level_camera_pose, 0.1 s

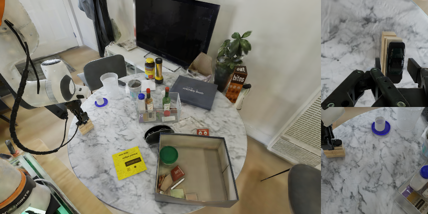R -413 647 550, 1 100 0, -82 0 58, 46. Camera 736, 1 70 71, 100 -1 0
R397662388501600500418500558046

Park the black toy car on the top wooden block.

R397662387501600500418500558047
